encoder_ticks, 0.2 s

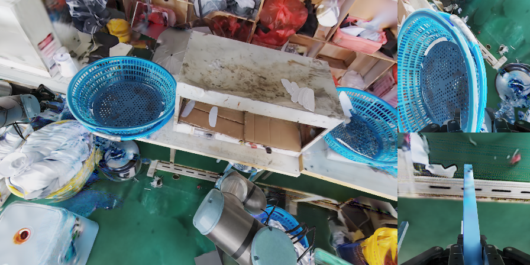R joints 35 51 28 -200 -70 -25, 495 -630 234, 55 -19 -81, 41 91 7, 24. L joints 87 -38 79 -148 -128 -27, 786 234 958, 20 -63 -75, -23 72 -66, 36. Camera 62 -60 1703, 48 -29 -83, -33 -93 13
2441,2633,2366,-222,1256,1767,24,3039,1611,2949,360,590,1743,36

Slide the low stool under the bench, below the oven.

2446,2638,2351,-218,1247,1781,0,3039,1611,2949,360,590,1743,36
